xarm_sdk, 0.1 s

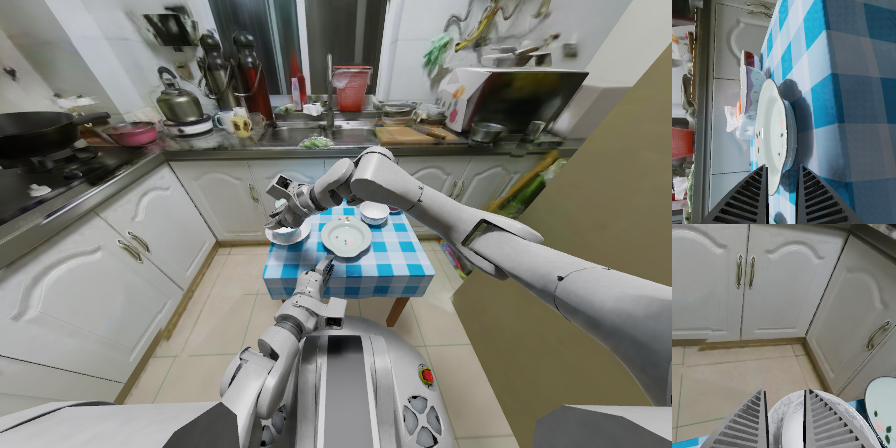R 502 240 127, 33 71 -62, 94 -23 24, 35. L 392 41 53, 90 -30 -32, -32 5 -95, 27. Base. Head 0 42. Camera 41 25 535, 74 0 -67, 1 -100 0
right.set_servo_cartesian([502.2, 240.3, 126.8, 158.7, -48.2, 92.7])
right.set_gripper_position(244)
left.set_servo_cartesian([392.1, 41.4, 52.9, -108.8, -3.0, -107.4])
left.set_gripper_position(190)
base.move(0.0, 0.0, 0.0)
head.move(0.0, 42.4)

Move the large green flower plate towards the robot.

right.set_servo_cartesian([507.8, 238.3, 130.8, 157.8, -48.2, 93.0])
right.set_gripper_position(254)
left.set_servo_cartesian([394.5, 39.4, 50.7, -108.9, -2.3, -107.7])
left.set_gripper_position(194)
base.move(-0.1, -0.2, 0.0)
